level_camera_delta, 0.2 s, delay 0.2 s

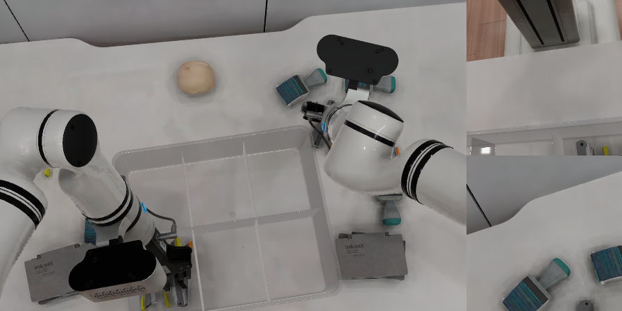R 149 892 370, 4 88 47, 98 7 -20, 52. L -81 870 115, 28 91 -30, -96 25 -13, 17. Camera 939, 0 95 32, 100 0 0

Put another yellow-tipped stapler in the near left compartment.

R503523505504500502501 L503523500501499500513
